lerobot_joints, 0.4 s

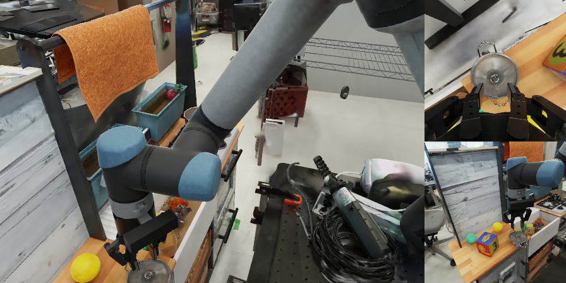R joints -174 -52 110 -148 -90 216, 552 194 106, 0 0 -100, 50 87 0, 34. Camera 276 515 664, 30 -78 -56, -93 -36 0
{"j1.pos": -173.8, "j2.pos": -52.0, "j3.pos": 109.8, "j4.pos": -147.7, "j5.pos": -90.0, "j6.pos": 216.1, "grip.pos": 40}

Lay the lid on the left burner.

{"j1.pos": -173.9, "j2.pos": -49.4, "j3.pos": 109.9, "j4.pos": -150.3, "j5.pos": -90.0, "j6.pos": 216.2, "grip.pos": 40}
